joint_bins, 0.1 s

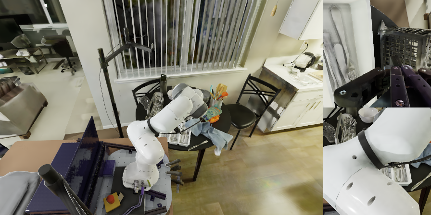R joints 30 60 32 -111 26 145 -42, 519 -117 115, 19 68 -70, 26 66 71, 0. Camera -489 -61 1211, 76 -4 -65, -5 -100 0

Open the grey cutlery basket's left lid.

128 129 129 129 128 127 127 0
